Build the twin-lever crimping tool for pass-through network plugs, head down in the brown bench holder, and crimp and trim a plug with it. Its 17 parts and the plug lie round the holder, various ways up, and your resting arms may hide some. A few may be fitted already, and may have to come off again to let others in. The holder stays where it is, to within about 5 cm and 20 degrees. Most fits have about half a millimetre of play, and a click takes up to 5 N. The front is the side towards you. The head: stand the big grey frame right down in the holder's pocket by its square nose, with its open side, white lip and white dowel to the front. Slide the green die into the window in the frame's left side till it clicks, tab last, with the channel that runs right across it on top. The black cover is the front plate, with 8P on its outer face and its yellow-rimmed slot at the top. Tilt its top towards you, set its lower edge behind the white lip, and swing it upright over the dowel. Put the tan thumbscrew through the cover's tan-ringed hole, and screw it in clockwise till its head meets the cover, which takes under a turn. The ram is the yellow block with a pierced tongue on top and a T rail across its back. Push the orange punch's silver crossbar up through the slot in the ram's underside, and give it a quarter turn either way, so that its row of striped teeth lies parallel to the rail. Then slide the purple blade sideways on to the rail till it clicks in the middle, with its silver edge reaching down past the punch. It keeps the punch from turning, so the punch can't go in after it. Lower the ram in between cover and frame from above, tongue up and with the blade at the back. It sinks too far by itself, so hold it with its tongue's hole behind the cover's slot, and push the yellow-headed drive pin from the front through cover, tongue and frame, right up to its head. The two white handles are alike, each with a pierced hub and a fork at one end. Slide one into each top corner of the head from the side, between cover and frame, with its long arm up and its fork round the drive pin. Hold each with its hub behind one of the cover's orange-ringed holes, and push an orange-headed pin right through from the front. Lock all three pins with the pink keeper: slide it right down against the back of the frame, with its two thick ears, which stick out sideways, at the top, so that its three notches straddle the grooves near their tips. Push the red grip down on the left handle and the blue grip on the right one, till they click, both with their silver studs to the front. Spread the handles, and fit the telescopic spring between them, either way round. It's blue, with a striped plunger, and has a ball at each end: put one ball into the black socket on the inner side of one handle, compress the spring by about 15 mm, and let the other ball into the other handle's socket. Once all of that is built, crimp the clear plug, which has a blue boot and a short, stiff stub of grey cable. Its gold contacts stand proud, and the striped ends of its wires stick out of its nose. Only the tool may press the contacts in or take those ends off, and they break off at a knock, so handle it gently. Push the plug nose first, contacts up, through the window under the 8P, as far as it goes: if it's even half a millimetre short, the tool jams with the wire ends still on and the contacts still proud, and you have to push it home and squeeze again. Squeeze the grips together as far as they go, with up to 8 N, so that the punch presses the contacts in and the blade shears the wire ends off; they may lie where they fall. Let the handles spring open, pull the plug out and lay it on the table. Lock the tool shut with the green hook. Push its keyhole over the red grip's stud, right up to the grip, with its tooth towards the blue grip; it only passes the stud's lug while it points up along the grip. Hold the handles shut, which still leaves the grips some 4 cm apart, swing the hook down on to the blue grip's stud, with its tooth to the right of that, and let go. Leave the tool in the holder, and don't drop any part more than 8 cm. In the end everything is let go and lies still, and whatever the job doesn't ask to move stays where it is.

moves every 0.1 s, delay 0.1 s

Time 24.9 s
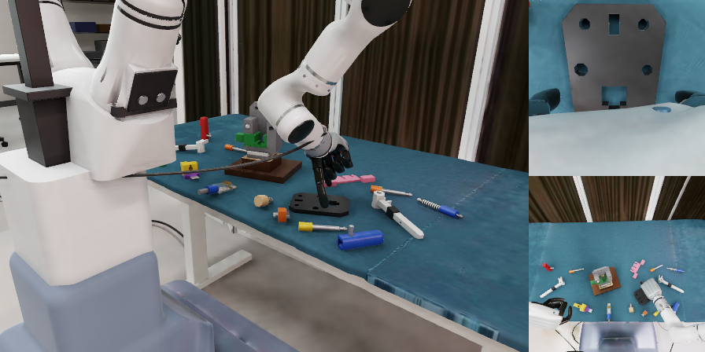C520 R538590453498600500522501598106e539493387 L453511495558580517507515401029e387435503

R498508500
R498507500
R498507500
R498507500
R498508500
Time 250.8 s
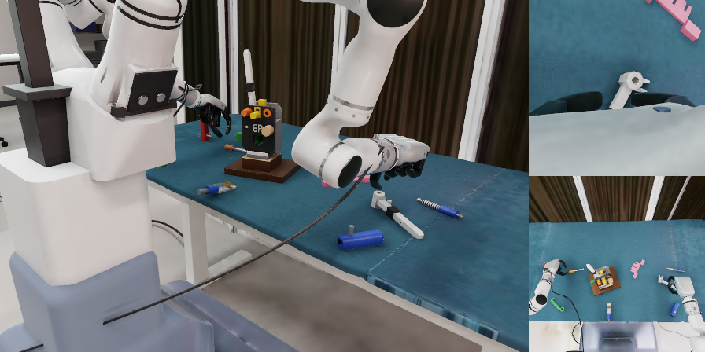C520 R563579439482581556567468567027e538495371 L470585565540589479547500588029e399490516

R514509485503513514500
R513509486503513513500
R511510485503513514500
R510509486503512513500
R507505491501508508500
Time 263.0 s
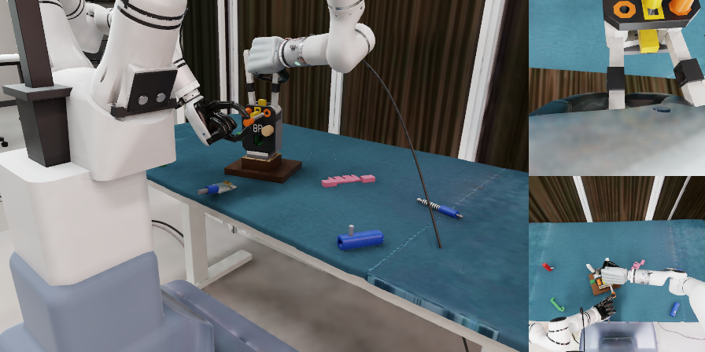C520 R511536506525571566409494541014e528467417 L495556479600501509499600500015e398502512

R496501502 L503498503
L501498501
L501499499
L501499499
L501499498
L501499499
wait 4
L502499501499501500490
L502500504
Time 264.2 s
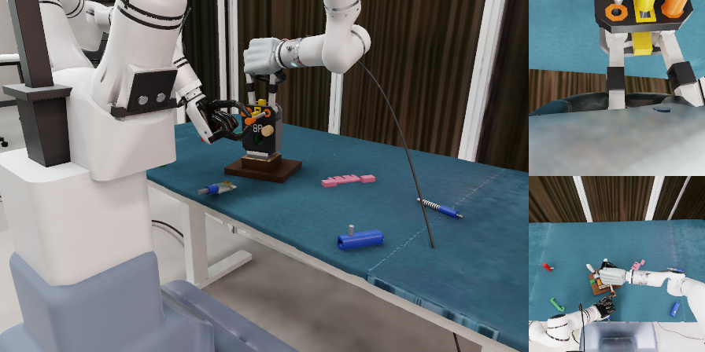C520 R510537507525571566409493542014e527467417 L496555479600501509499600499015e398501512

L503500508
L502500509
L501500506
L502500506
L502500507
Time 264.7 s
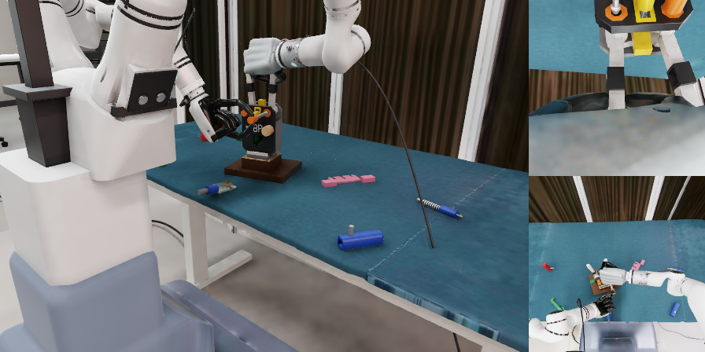C520 R510537507525571566409493542014e527467417 L497555482600501508499600498015e397499513

L502500506
L501500503
hold
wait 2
L501500503
L502500506
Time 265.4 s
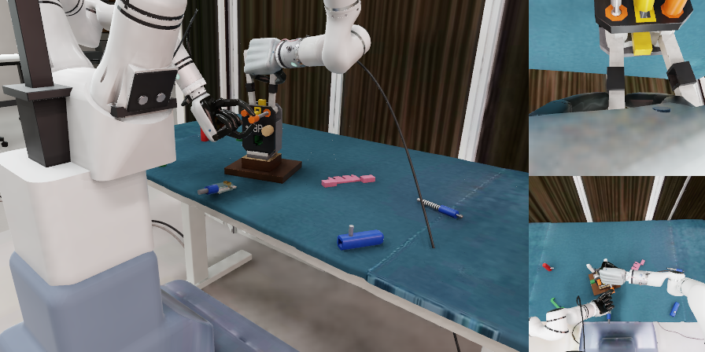C520 R510537507525571566409493542014e527467417 L497555483600501508499600498015e397499513

L502500505
L502500506
L502500506
L502500505
L501500502
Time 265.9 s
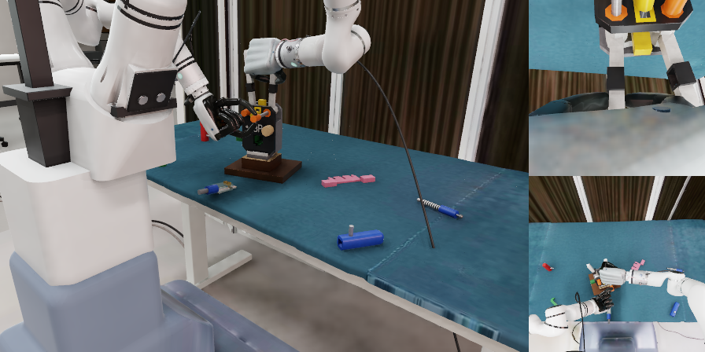C520 R510537507525571566409493542014e527467417 L499555486600501508499600498015e397498513

hold
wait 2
L501500504
L502500507
L503500508
L503500507
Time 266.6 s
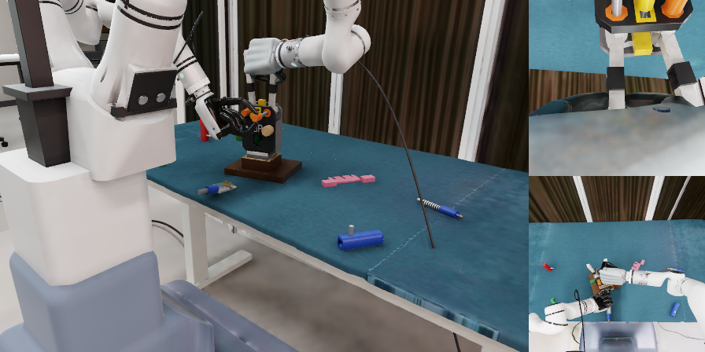C520 R510537507525571566409493542014e527467417 L499555488600501508499600498015e397497514

L503500507
L503499507
L502500504
L500500502
hold
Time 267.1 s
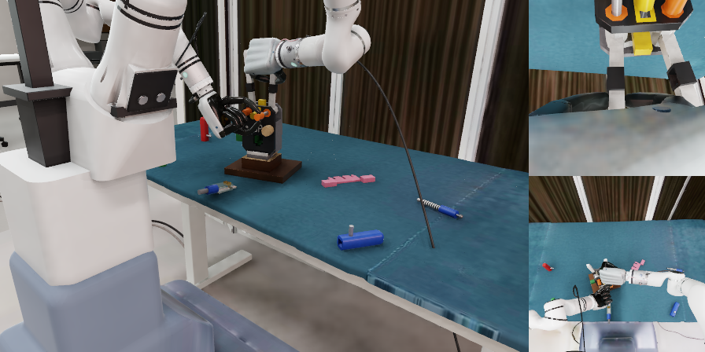C520 R510537507525571566409493542014e527467417 L500555490600501508499600498015e397496514

hold
L501500503
L502500506
L502500506
L503500506
L503500507
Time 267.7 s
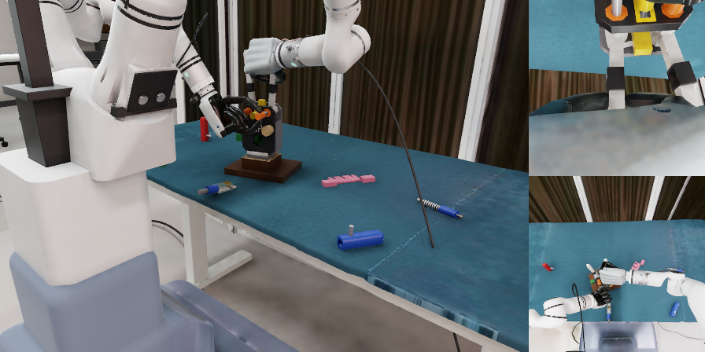C520 R510537507525571566409493542014e527467417 L501555492600501508499600498015e397496514

L502500506
L501500504
L501500503
L500500503
L500500503
L500500503
L500500502
hold
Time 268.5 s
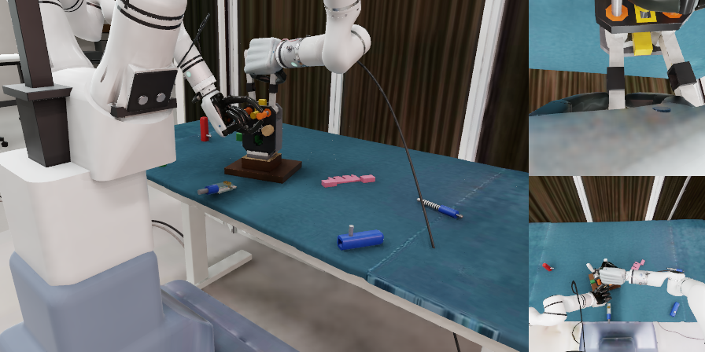C520 R510537507525571566409493542014e527467417 L502555493600501508499600498015e398495514

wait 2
R500500499500500500519
R500500499500500500519
R500500500500500500513
R502500501500500499505
R502500501
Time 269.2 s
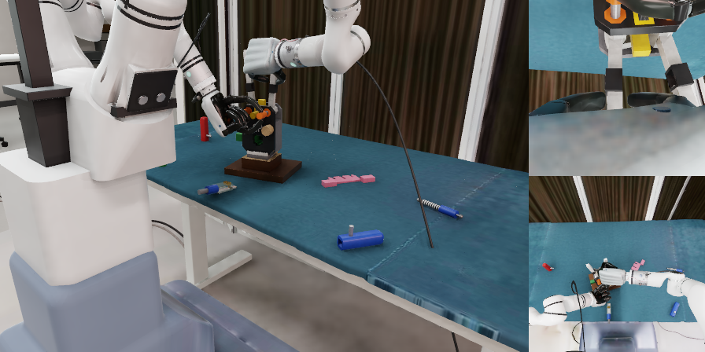C520 R509537507525571566409493541021e527467417 L502555494600501508499600498015e398495514

hold
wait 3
L501500502
L503500504
L504499507
L503500509
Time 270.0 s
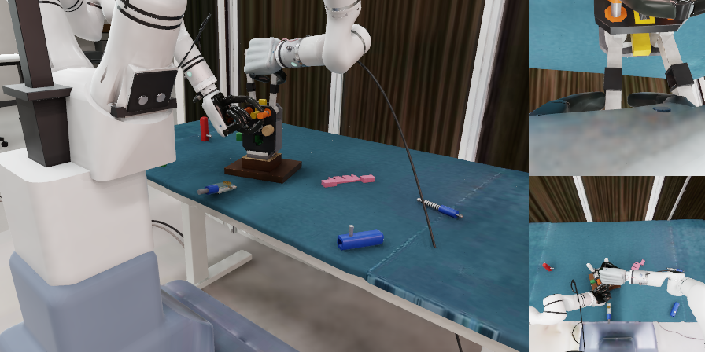C520 R510537507525571566409494541021e527467417 L502555494600501508499600498015e398495514

L502500508
L501501507
L500501507
L500501507
L500501507
L500501507
L500501506
L500501506
L500501506
L500501506
L499501506
L499501506
L500501506
L499501504
L497502501
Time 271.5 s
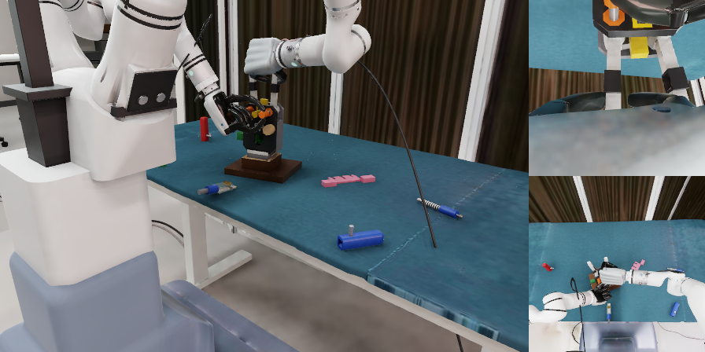C520 R510537507525570566409494541021e527467417 L503555494600501507499600497015e398495514

L496502499
L496502496
L498501497
L499501498
L499501498
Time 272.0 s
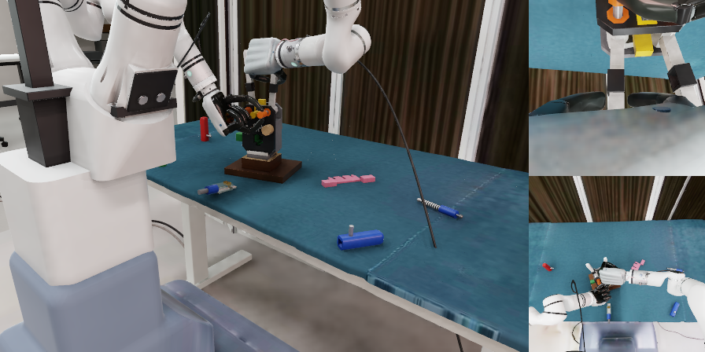C520 R510537507525571566409494541021e527467417 L502555494600501508499600499015e398495514

L499502498
L499502498
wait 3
R497489490 L500501499499500501518
R493479479 L500500499500500501518
R496482485 L500500500500500501513
R501492492500501501500 L489499499
R503497492 L477499498
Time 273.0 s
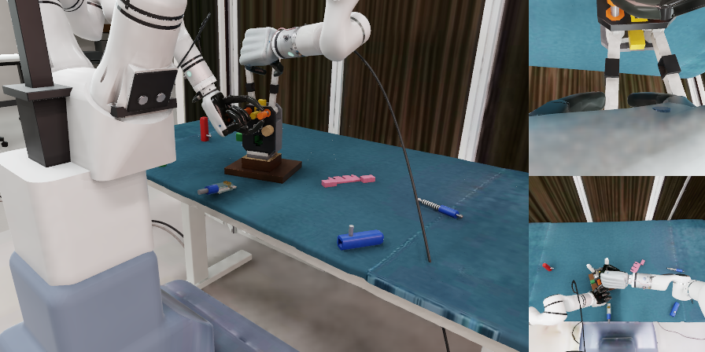C520 R507531501525571566409493541021e528460414 L501555493600502508498600498021e398495514

R506501492500502502505 L477501496499497501500
R509505493500503503505 L483501494499495501500
R509508494499504503500 L489500489499494501496
R508508495499503503500 L491501487499493502500
R511513492499505505505 L495501487499492502500
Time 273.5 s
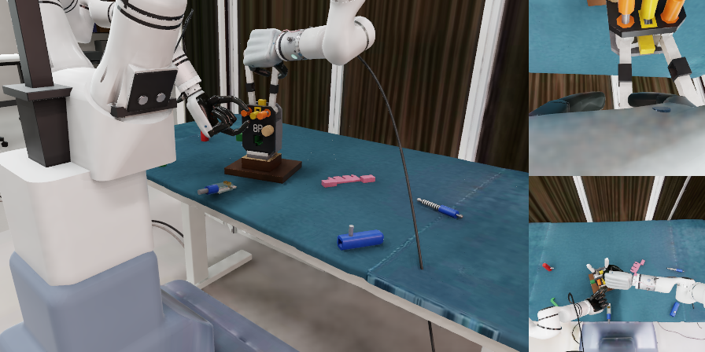C520 R510532498524572565411490545022e530462412 L493555491598503517497600496021e393497514

R516518489499507506505 L498501487499491502500
R515518489498507506505 L502501488498488503490
R512515491499506505500 L505502490497486503490
R511515492499507504505 L507500491497485503485
R512517491498507504505 L507500492497484503490
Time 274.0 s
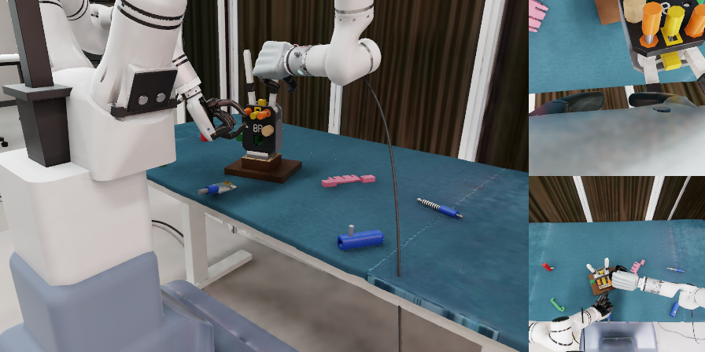C520 R516540493524576561417483554024e533468409 L492556487591510540494599490007e403503510

R510517491498507504506 L508500495498487503500
R508515492499506503506 L508500498498491502500
R505512494499505503505 L506500500499493502500
R504509495499504502500 L506500502499494502500
R503507497499503501500 L507500503499496501500
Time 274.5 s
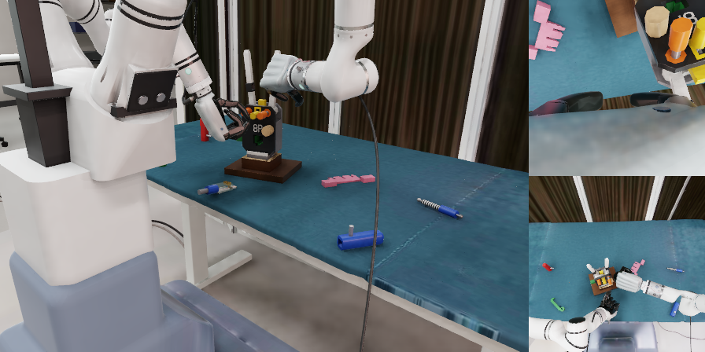C520 R520547490526578557424480562026e535473407 L495556486581515557492599485000e416506505

R503507497 L507500505499496501500
R503506497499502501500 L507501504499495501500
R503505497499503501500 L507500504499495501500
R503506497500503501500 L507500504499496501500
R502505498 L504500503499497501500
